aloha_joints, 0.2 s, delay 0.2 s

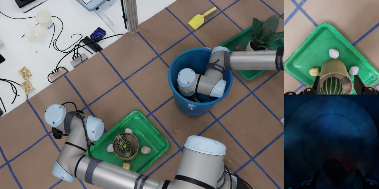R joints 123 -59 90 -115 -96 113, 470 57 59, -6 -14 -99, -98 -18 9, 61. L joints -58 -109 -81 -92 86 -17, 560 545 233, -13 -16 -98, 75 -66 0, 57. Camera 158 520 1454, 32 -20 -93, -61 -79 -4
[-1.016, -1.894, -1.411, -1.604, 1.500, -0.289, 0.65, 2.144, -1.030, 1.567, -2.002, -1.669, 1.967, 0.69]

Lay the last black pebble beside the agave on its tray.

[-1.016, -1.894, -1.411, -1.604, 1.500, -0.289, 0.65, 2.142, -1.023, 1.575, -2.017, -1.670, 1.966, 0.68]
